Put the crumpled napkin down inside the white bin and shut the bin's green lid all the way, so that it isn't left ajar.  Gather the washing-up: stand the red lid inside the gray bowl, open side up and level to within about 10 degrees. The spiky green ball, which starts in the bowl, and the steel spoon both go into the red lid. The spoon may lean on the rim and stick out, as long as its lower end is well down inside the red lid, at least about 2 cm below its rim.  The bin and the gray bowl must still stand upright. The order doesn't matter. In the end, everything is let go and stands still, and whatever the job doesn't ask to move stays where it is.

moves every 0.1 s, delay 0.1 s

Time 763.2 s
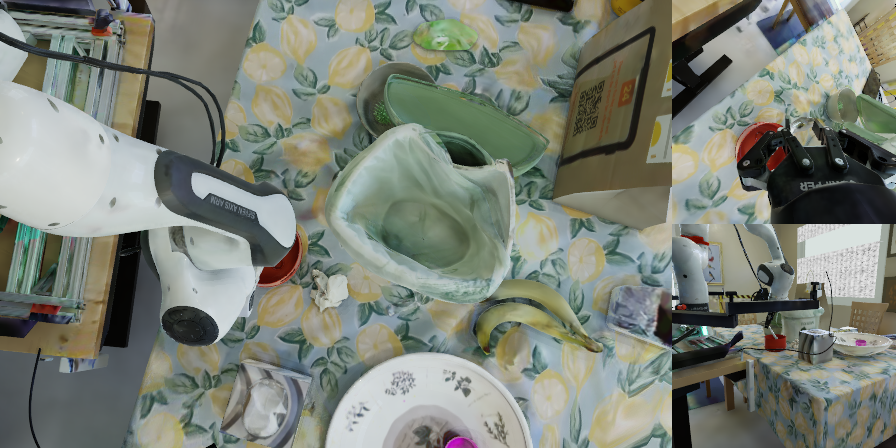C583 R473793294518580557577452543044e413637291

R501515486
R501511488
R500508489497500500515
R499507490497500500515
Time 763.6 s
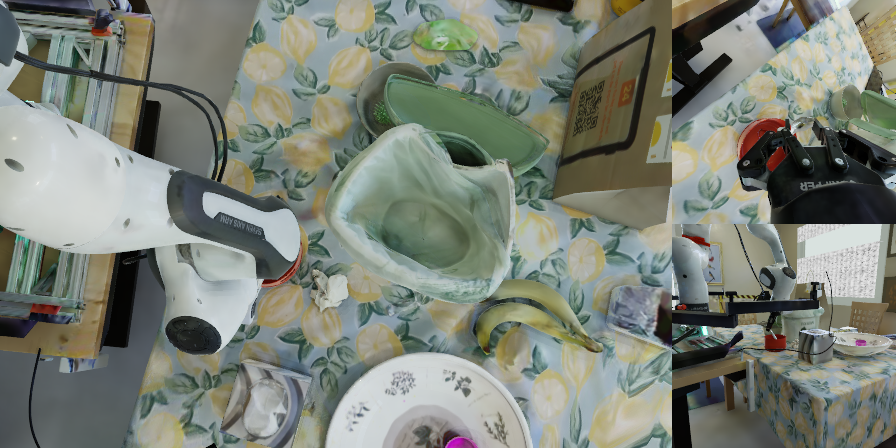C583 R473795292518580557577452542044e416639288

R499506491497500500515
R498506491497500501507
R498506491497501501500
R497506491497501501500
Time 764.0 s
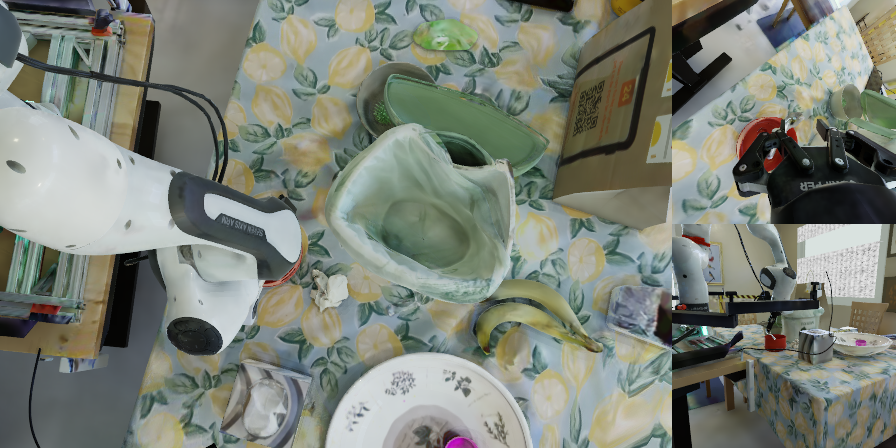C583 R474795292518580557577452543059e416639288

R497506492497501501500
R497506492497501501500
R497506492497501501500
R497506492497501501500
R497506492497501501500
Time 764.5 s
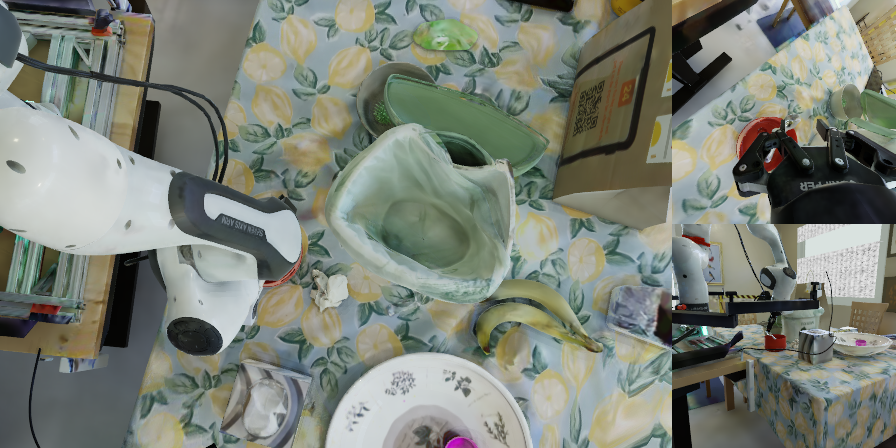C583 R474795292519580557577452543059e416640287

R497505493
R498504496
R498502498
hold
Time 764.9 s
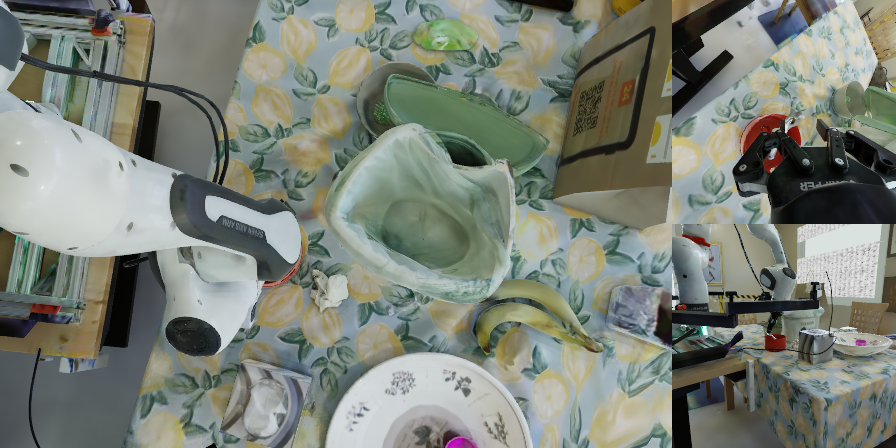C583 R473796290518581555577453543059e416640287

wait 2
R498494495
R498489490
R500483481495493499500
R503477474491488497500
R512476467483477494509
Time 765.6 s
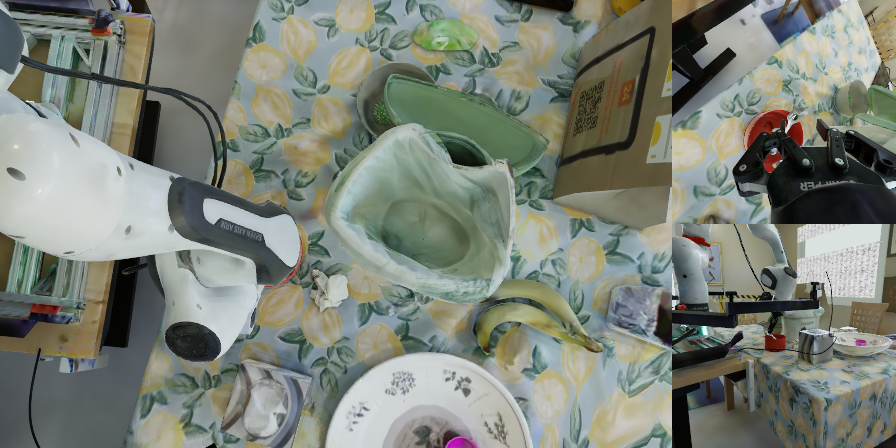C583 R473796287517583554576454547059e416640287

R519479464477469492509
R524483461472463491514
R527488462470459490507
R528491463469458490512
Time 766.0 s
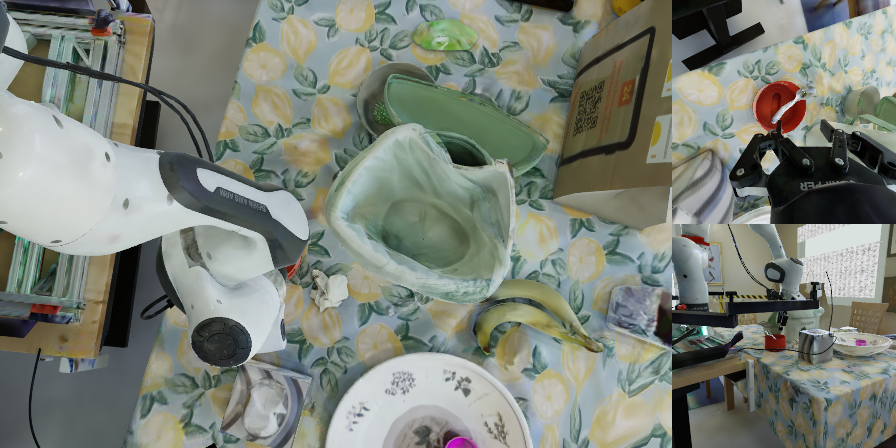C583 R478792274510592537554463576074e414638290

R528493462469457489506
R525497466470459490511
R522502471472460491505
R519516482480471494506
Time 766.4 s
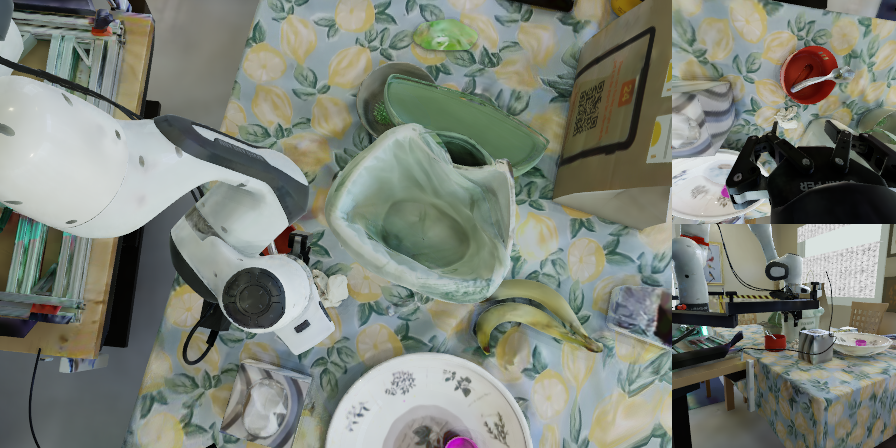C583 R487790262511599510514488598086e416638292

R518528490488482497500
R516533497495490499500
R515533499497494500500
R514526499498496500500
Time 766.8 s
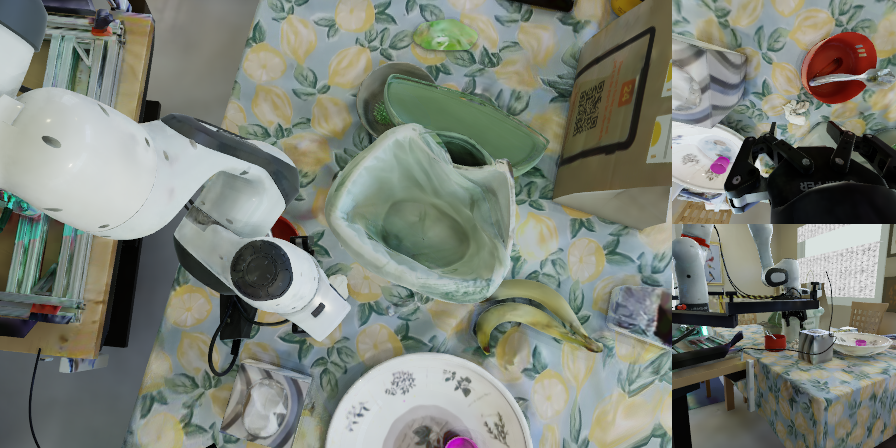C583 R491797260514599500496501600089e422642290

R512519500499497500500
R510512500
R508507500
R507503500
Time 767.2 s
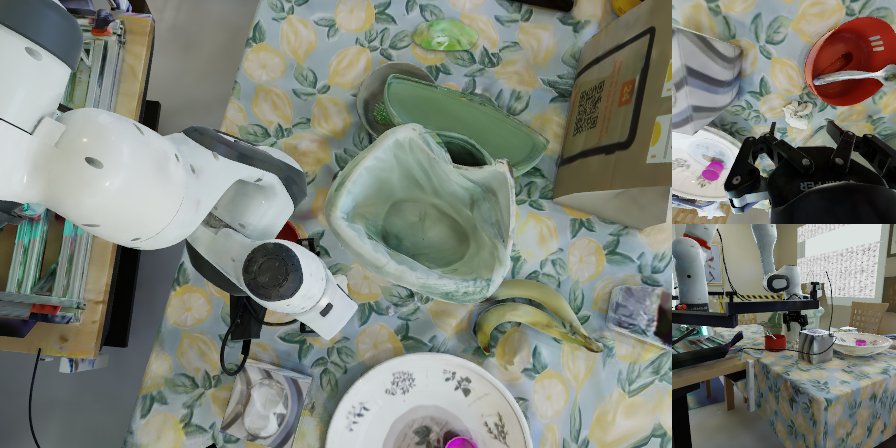C583 R493803260513599500496501600089e427646288

R506501501
R505500501
R504500501
R504500501
R504500501
R504500501
R504500501
R503500501
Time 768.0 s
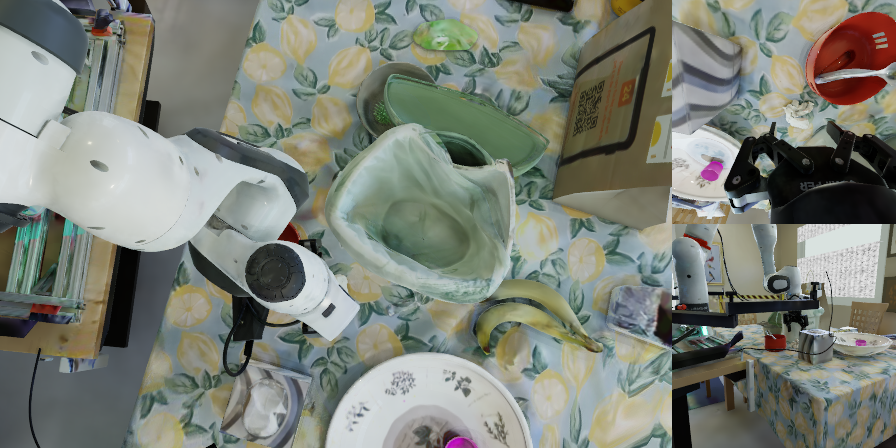C583 R494803259513599500495501600089e428647288

R502500501
hold
hold
hold
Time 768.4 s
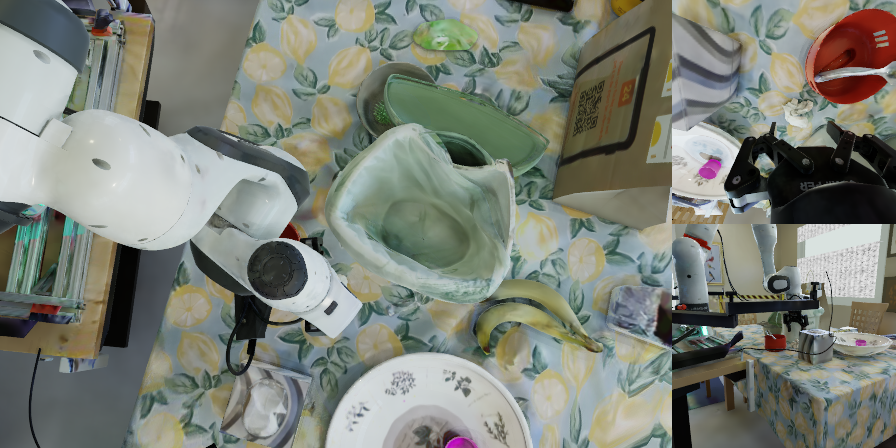C583 R494803260514599499494502600089e428647288

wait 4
R501506500
R502512500
R503524500
R504533500
R505538500
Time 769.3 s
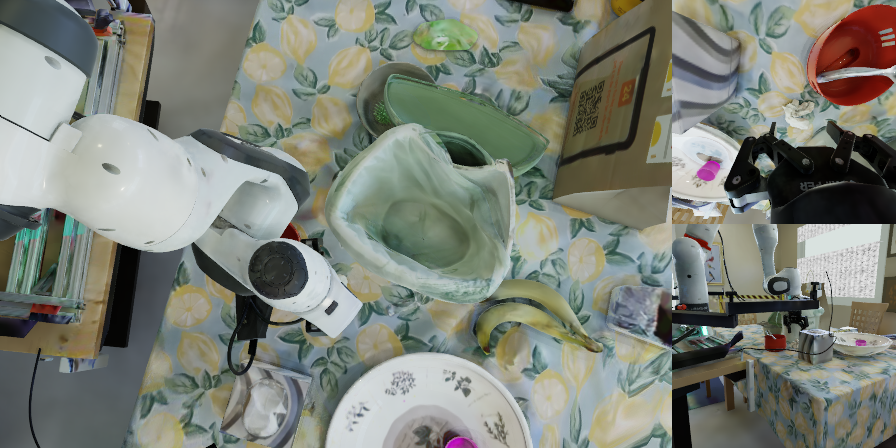C583 R495806260514599499494502600089e430649287

R506540500
R507534500
R507528499
R506520499
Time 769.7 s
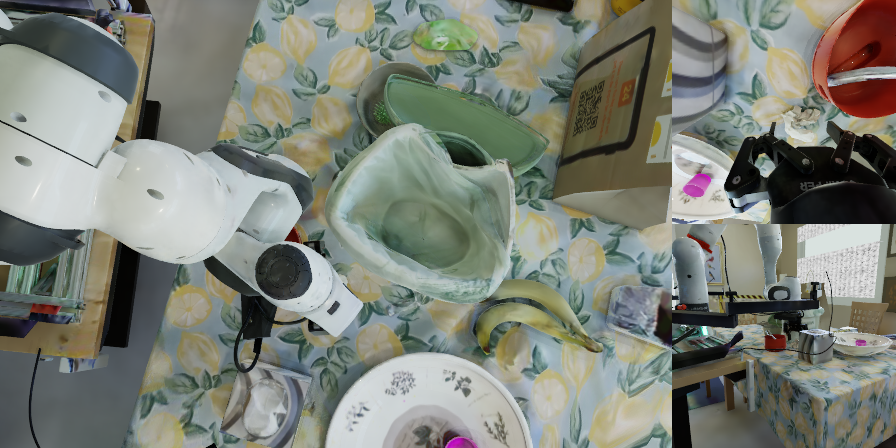C583 R495817260513599499493502600089e437657283

R505514499
R504508499
R503505500
R502502500
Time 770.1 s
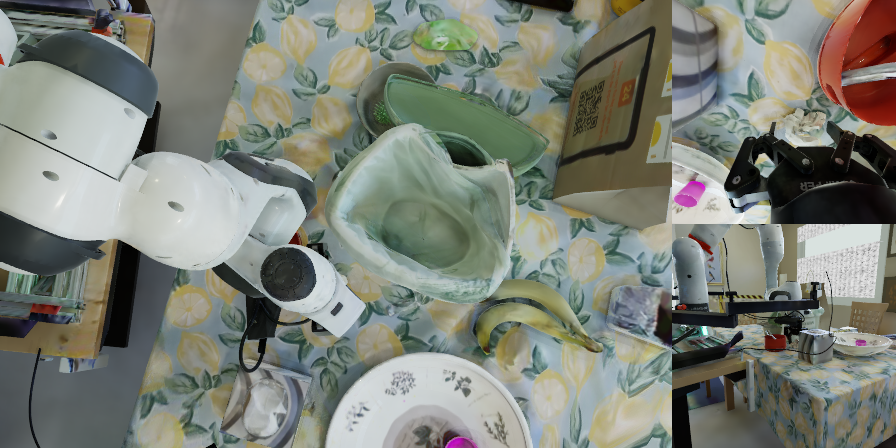C583 R496821260513599499494502600089e439660282

hold
hold
hold
R501500501500500500460
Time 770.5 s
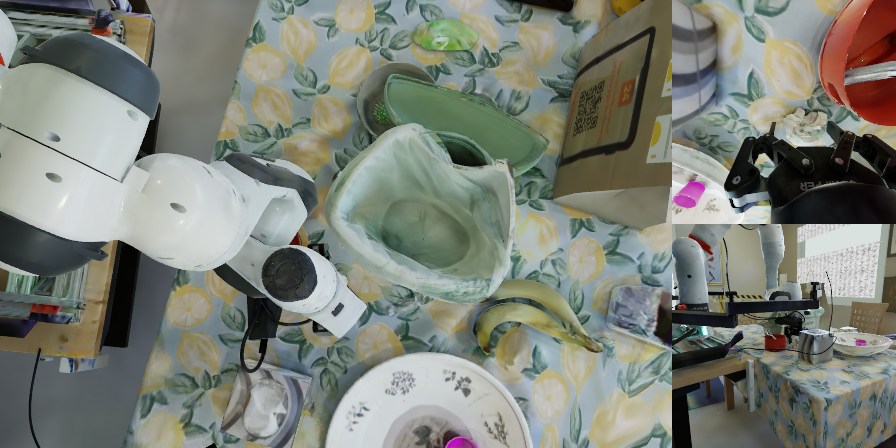C583 R497821260513599499494502600089e440661282

R500500501500500500460
R500500501500500500460
R500500500500500500460
R500500500500500500460
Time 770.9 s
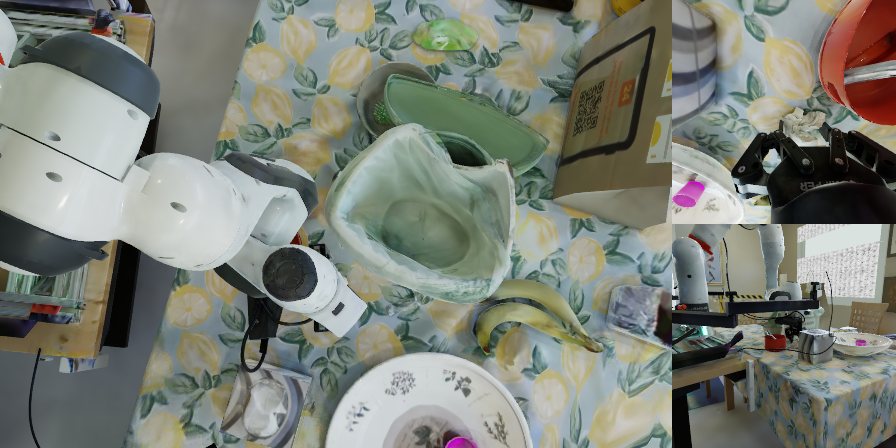C583 R497821260514599499493502600064e440661282

R500500500500500500460
R500500500500500500460
R500500500500500500460
hold
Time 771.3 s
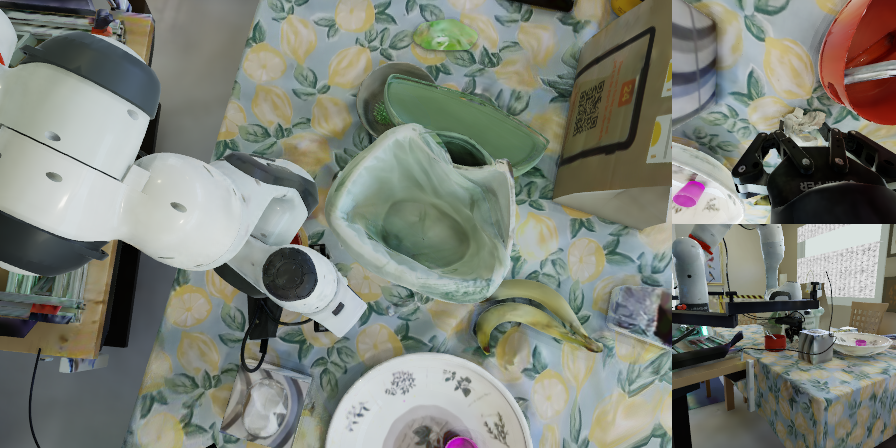C583 R497821260514599499493502600063e439660282

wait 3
R499493500
R498486501
R495468501
R492451501
R487428503
R481411506
R478399507500494505490
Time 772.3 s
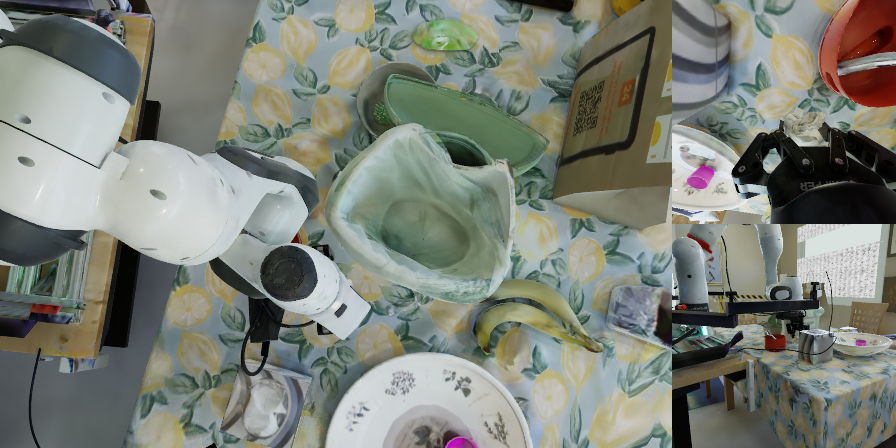C583 R499812258516599498493503600063e434654285

R476393508498490507490
R476393509496486508490
R477395510496485508490
R482400514496484509490
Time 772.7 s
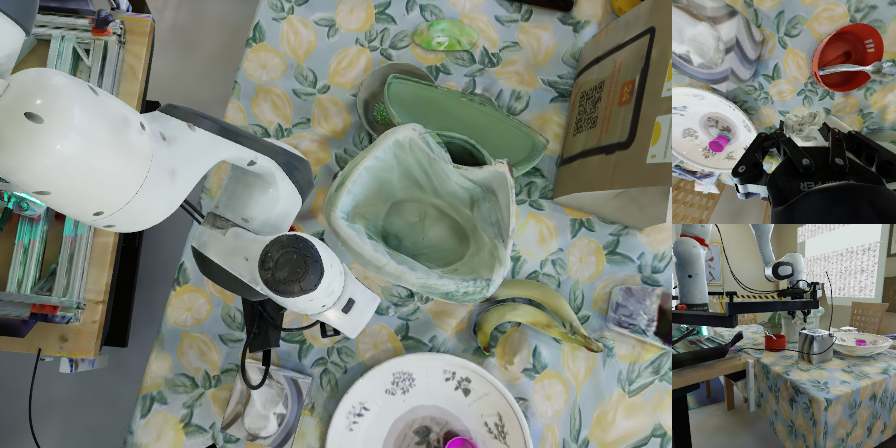C583 R498780258511599496479507598063e415637296

R487404515495483509490
R507420526494481510490
R527435537494479510490
R546462548494480510490
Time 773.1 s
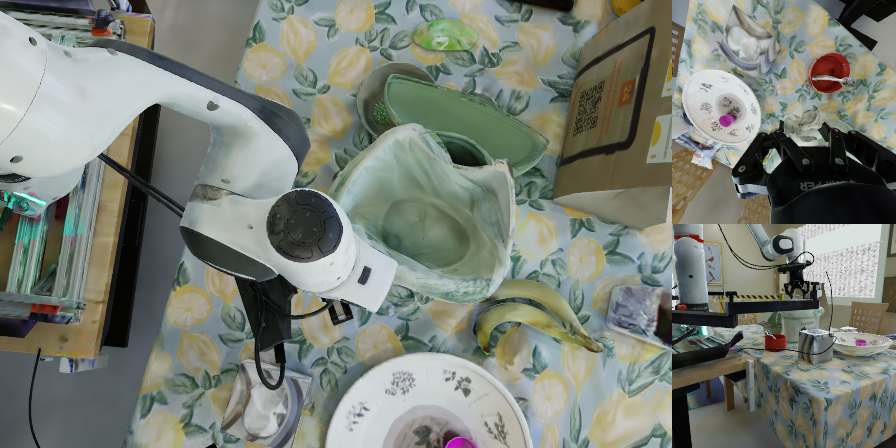C583 R500754263505599490461511591063e403631304

R558484553495481511490
R564500553495483511490
R569509551496485511490
R569523545496486510490
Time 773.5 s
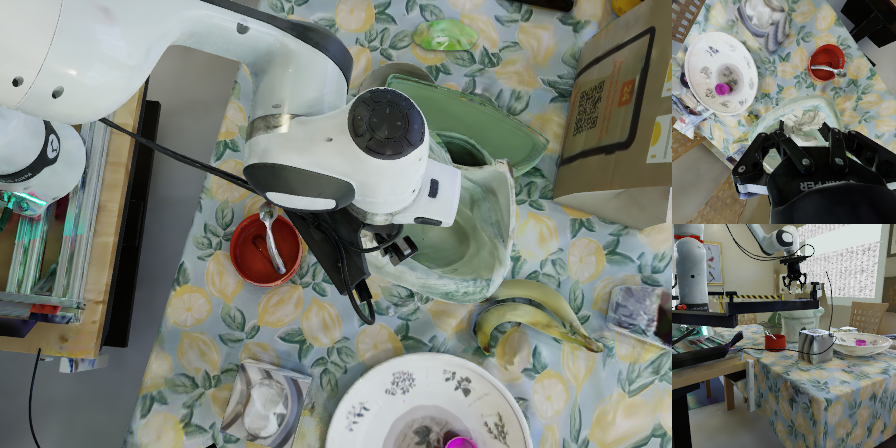C583 R517749280501599485441513579063e410634306

R568534539495487510490
R548555520497492508490
R530573504498497506490
R512583489499501504490e549538493
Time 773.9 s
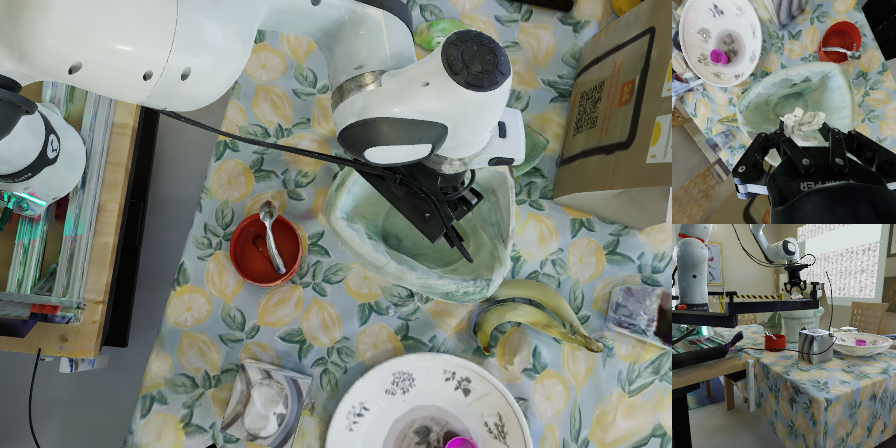C583 R532759290497598481430512570063e426641305

R505586482500503502490e543537492
R502578482
R502570485
R503557489
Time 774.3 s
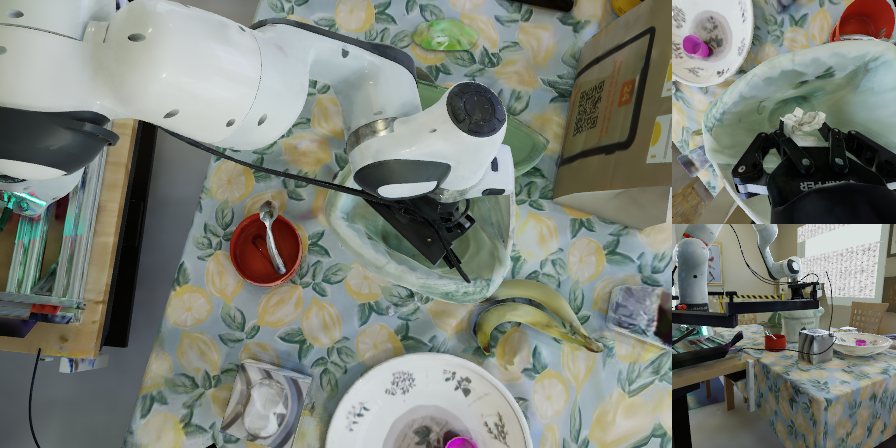C583 R532787285494598481429509570063e439653302

R503548491
R503541493
R503537493
R504532494
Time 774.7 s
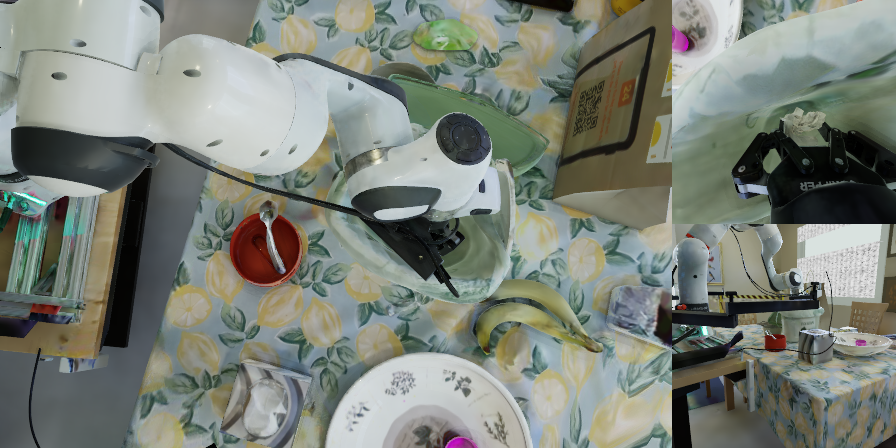C583 R531801282494598481429509570063e445660300

R504529495
R504522496
R504517497
R504510498
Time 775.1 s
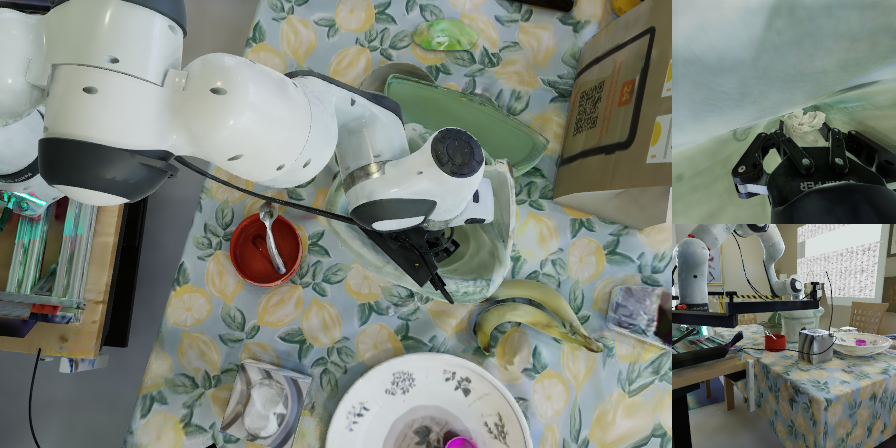C583 R531809280494598481429509570063e449666299

R504506499
R503503500499502499516
R503501500499502499516
R502500500499503499516
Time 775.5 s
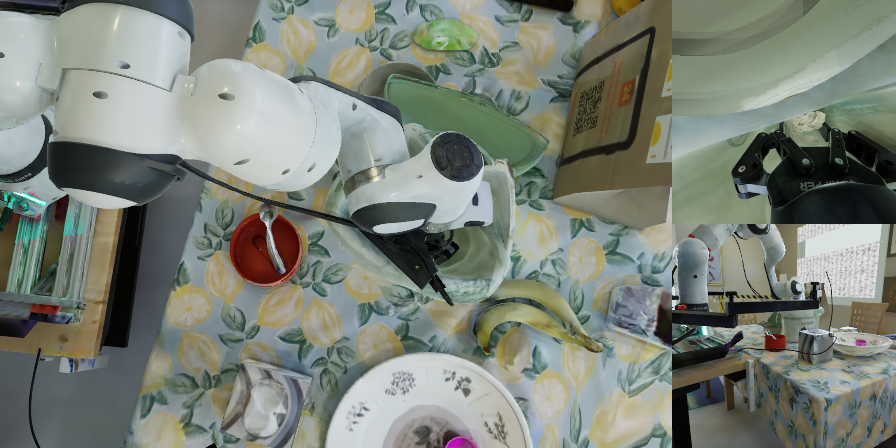C583 R532812280494598481429509570067e450667299

R502499500499503499508
R502499500499503499500
hold
hold
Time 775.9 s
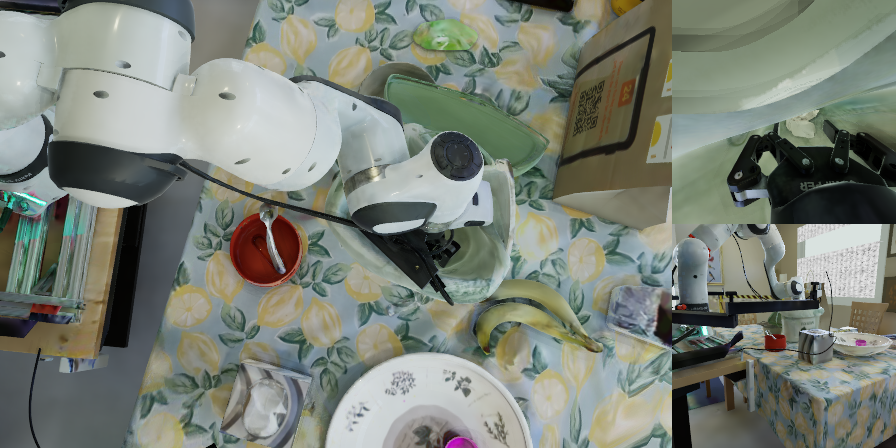C583 R532812280494598481429509570079e450668299

hold
hold
hold
hold
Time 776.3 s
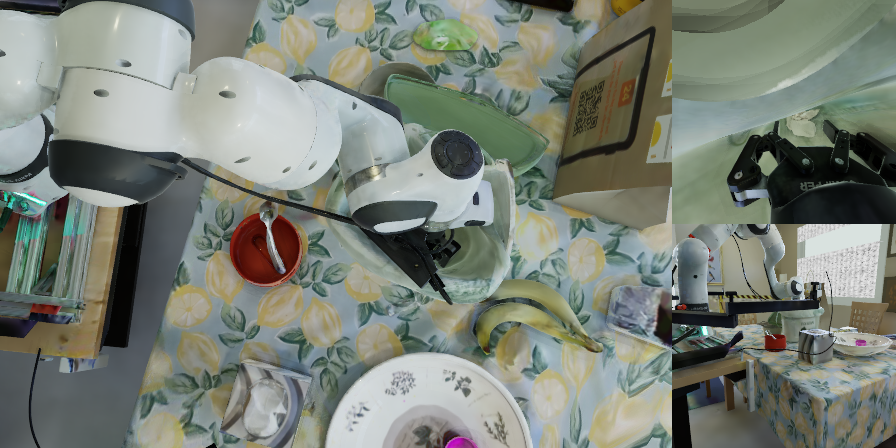C583 R532812280494598480431510571079e450668299

hold
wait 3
R500493502
R501486503
R501469507
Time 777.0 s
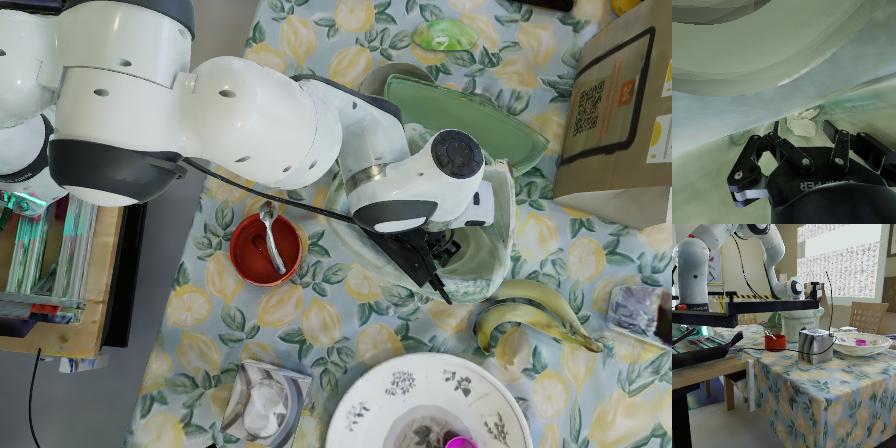C583 R533811280494598480431511572079e450667299

R500453510
R498430515
R495414519
R491404522501499503500
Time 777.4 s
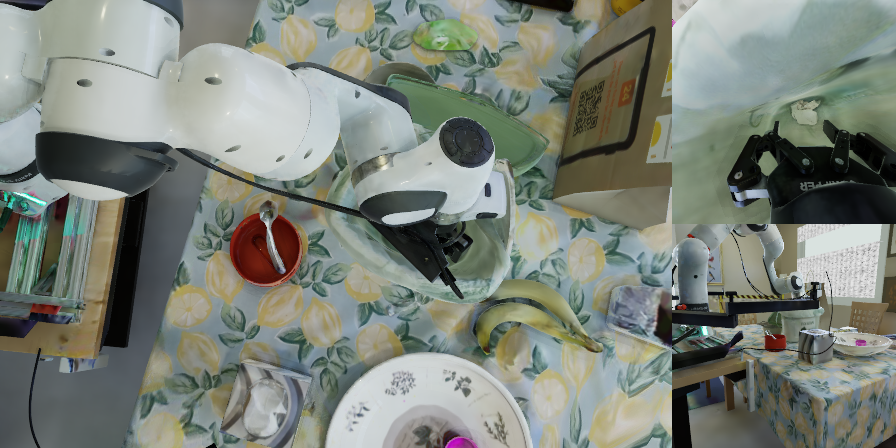C583 R537801281497598479431513571079e447663301

R487401524502497503500
R484402524502484503500
R483405523502473503500
R479414528501462503495
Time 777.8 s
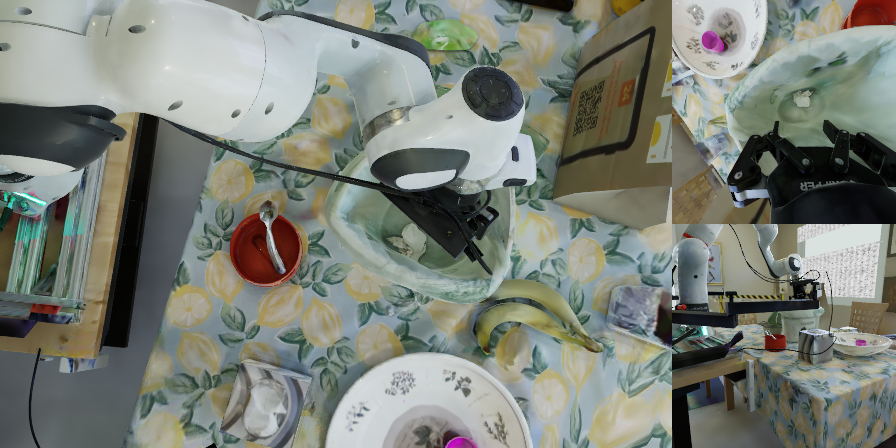C583 R541773287500597478427515566079e437651304

R475422532501456502495
R471444533497451503500
R469463531494449503500
R469480531491447502500
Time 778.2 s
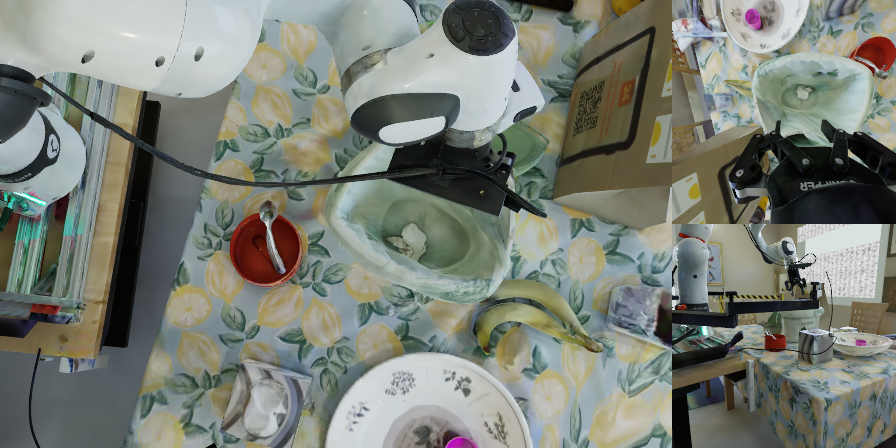C583 R540751296510597477406516530074e425640307

R470491530490446500500
R470496531489445500500
R469497531489445499500
R469497531488446499495
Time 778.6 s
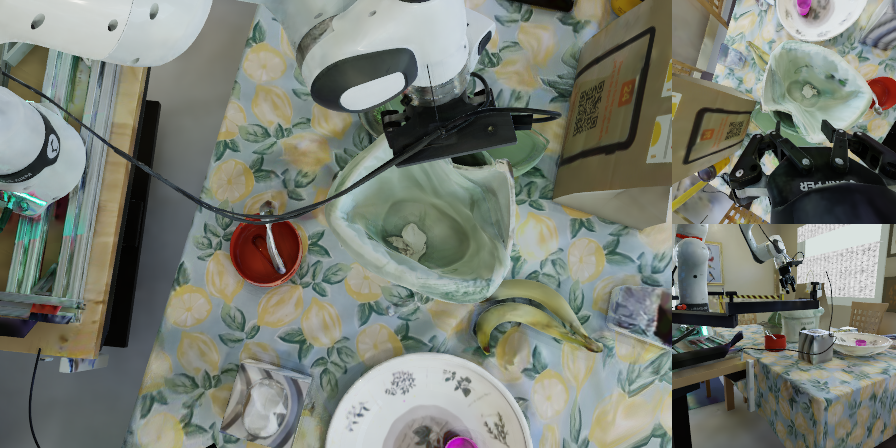C583 R536749307523595477404517476074e416635310

R469497530487446499495
R468499531482448499500
R467501532477450499500
R466503533473452499500
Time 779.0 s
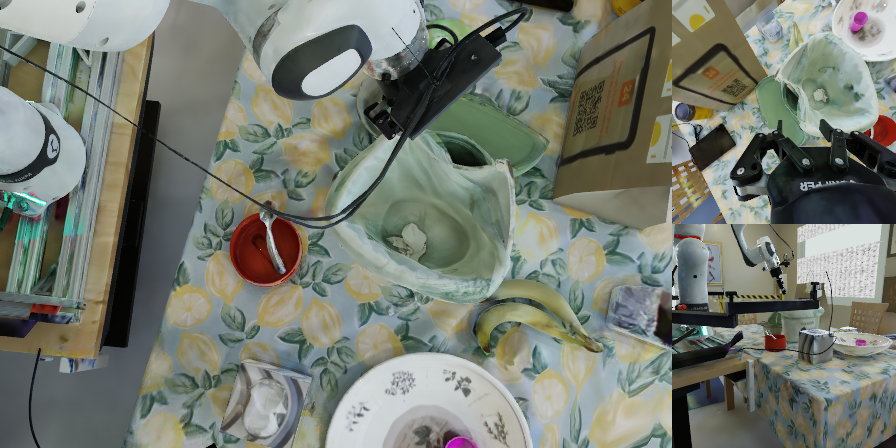C583 R531750318538590479435510425069e409632312

R467505535472452499500
R468505536472453499500
R469506535472454499500
R471507532472454498496
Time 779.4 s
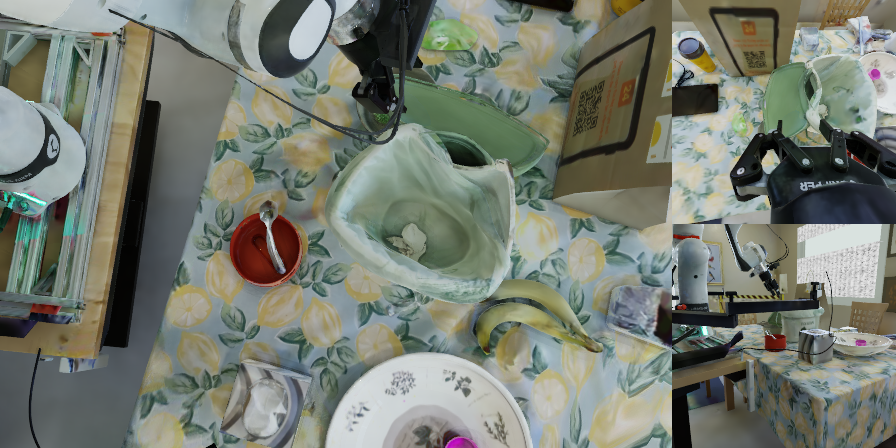C583 R525753329549583476473489405069e406631314

R473509530472455498500
R475512526472456498494
R478514524473456498500
R481519520470459498500
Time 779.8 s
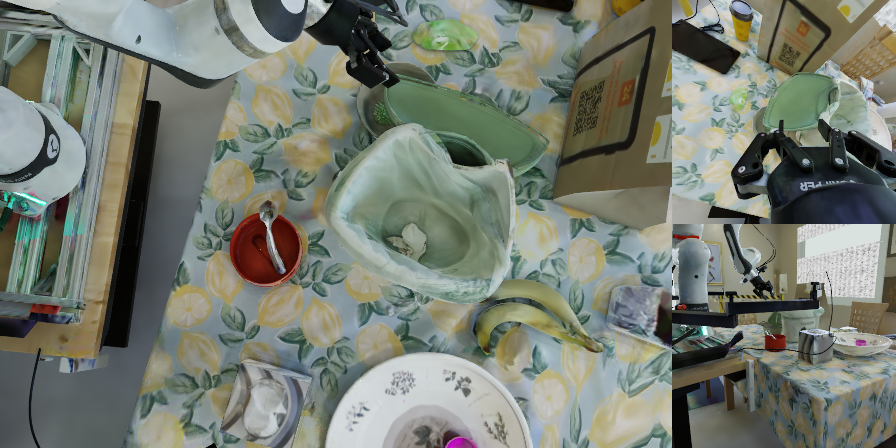C583 R519757338563575480518461410063e406631316

R483523517467461498500
R487529513463465496500
R490532510459466495500
R493536506457467495500
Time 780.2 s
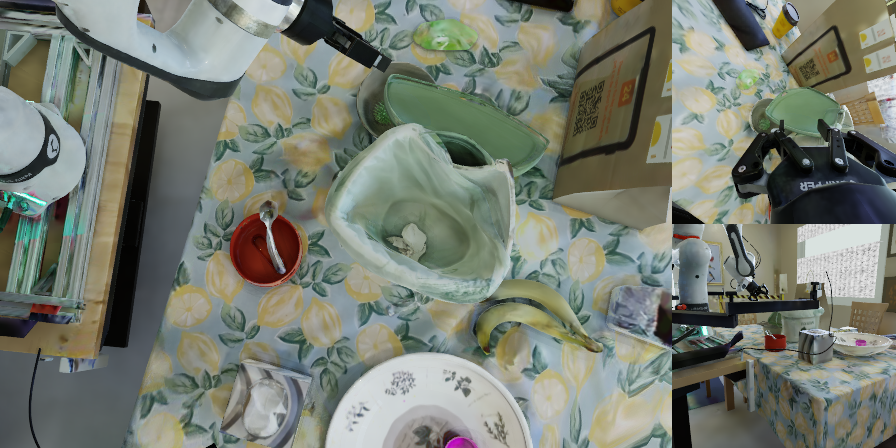C583 R515763344573567484547435441063e409633317

R494539502456467495500
R496540498457468495495
R497541495458469495495
R498537494462473496500
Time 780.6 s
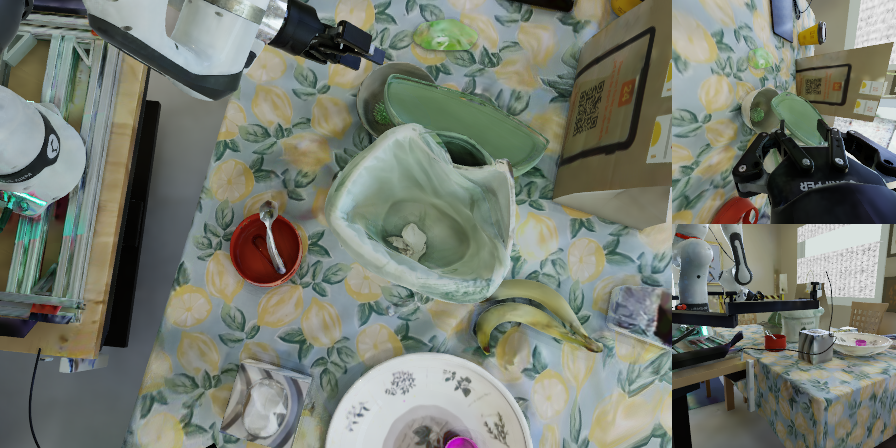C583 R514776345583554485554416496058e420638319

R498534493466476496500
R499526494472481496500e525518510
R499519495476484497500e519514510
R499512496481488497500
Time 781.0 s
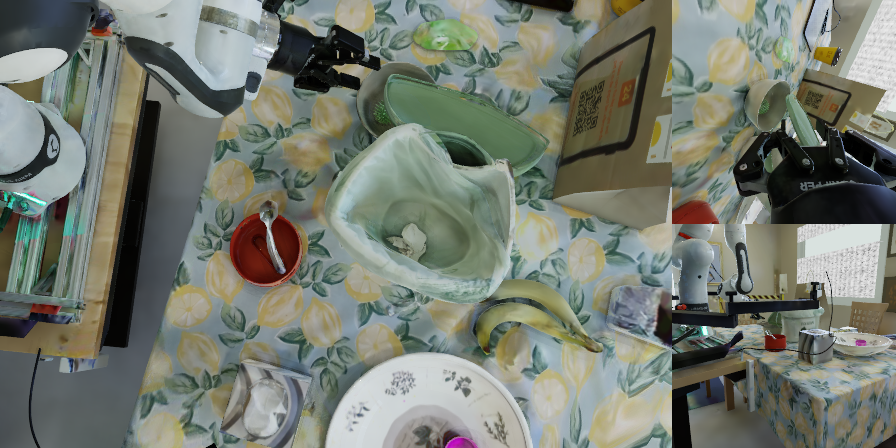C583 R514786344587547490548418530058e429643321

R499506498485491497500
R500502497489494497500
R500500496491495498500
R500498496493497498500
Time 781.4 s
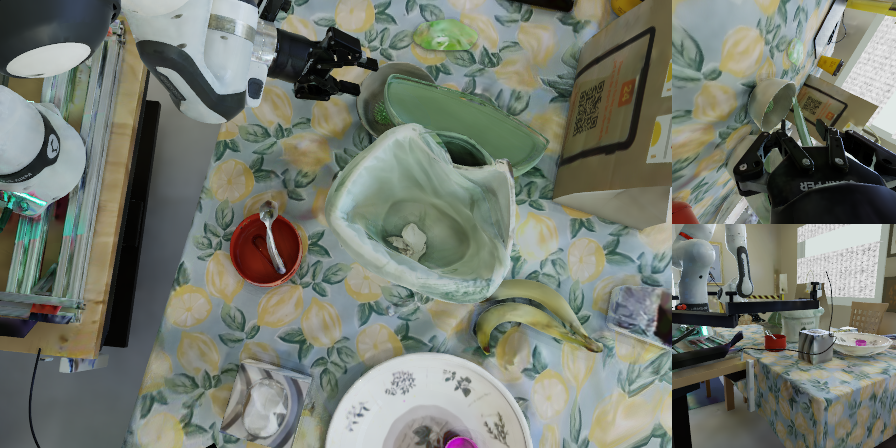C583 R514788344589545492545420540058e432646323

R500497495494498499500
R500497496495499499500
R499497496495499499500
R499496497496499499500
